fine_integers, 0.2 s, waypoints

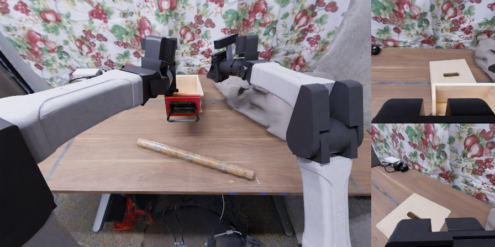R 621 -71 180, 72 61 -33, 64 -76 1, 0. L 488 91 216, 90 1 -43, 1 -100 0, 3. Camera 6 23 545, 69 1 -73, 0 -100 -1
62106,-7131,17994,-21423,-7901,-15291,0,48758,9088,21608,-26479,-163,-16739,341

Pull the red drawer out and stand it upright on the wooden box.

61002,-7630,18072,-21331,-8055,-15137,1320,49728,9088,21541,-26512,-122,-16713,0
